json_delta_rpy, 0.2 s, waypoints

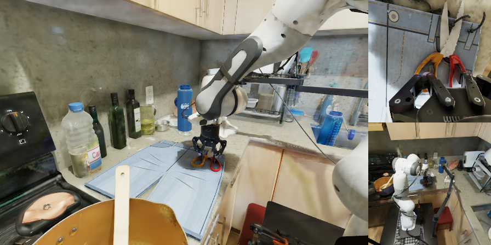R 439 -242 31, 0 1 -100, -97 -25 -1, 46. Camera 201 372 432, 47 -81 -34, -86 -51 1

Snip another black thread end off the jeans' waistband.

{"arm": {"position": {"x": -1.4, "y": -3.0, "z": -5.2}, "rotation": {"roll": -0.5, "pitch": 0.1, "yaw": 0.0}, "grip": 0.77}}
